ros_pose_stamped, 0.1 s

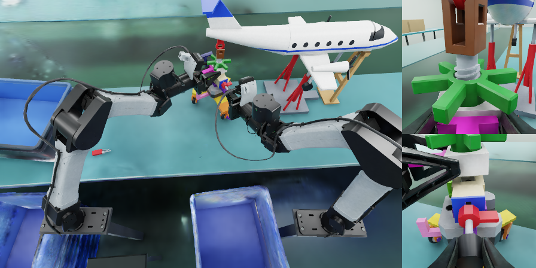R 398 -97 150, 87 46 -18, 46 -89 -5, 20. L 470 -37 192, 49 -87 5, -87 -49 -2, 48. Camera -85 -3 714, 49 1 -87, 1 -100 -1
right_pose: {position: {x: 0.3983, y: -0.0972, z: 0.1497}, orientation: {x: -0.749, y: -0.168, z: -0.618, w: 0.171}}
right_gripper: {position: 0.0201}
left_pose: {position: {x: 0.4696, y: -0.0367, z: 0.1925}, orientation: {x: 0.589, y: -0.355, z: 0.630, w: 0.361}}
left_gripper: {position: 0.0481}

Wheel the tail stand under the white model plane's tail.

right_pose: {position: {x: 0.3986, y: -0.0976, z: 0.1496}, orientation: {x: -0.749, y: -0.167, z: -0.618, w: 0.171}}
right_gripper: {position: 0.0181}
left_pose: {position: {x: 0.4669, y: -0.0374, z: 0.1944}, orientation: {x: 0.585, y: -0.359, z: 0.630, w: 0.363}}
left_gripper: {position: 0.0458}
